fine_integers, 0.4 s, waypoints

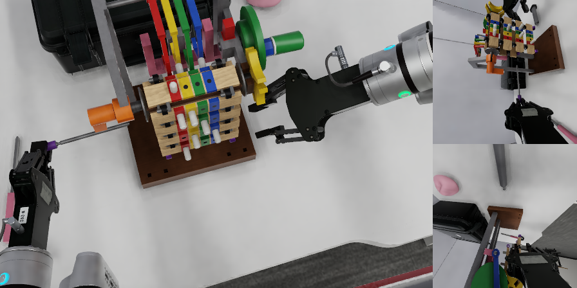R 356 -63 155, 12 82 -56, -98 1 -21, 30. L 389 213 147, 94 -21 -25, -27 -6 -96, 9. Camera 110 69 822, 32 -9 -94, -27 -96 0
35562,-6317,15463,-16674,15076,6552,2982,38935,21278,14668,-13682,15178,-12917,935

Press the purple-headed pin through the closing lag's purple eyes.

35566,-6113,15461,-16712,15020,6563,2908,39109,20819,14661,-12923,14932,-12890,0
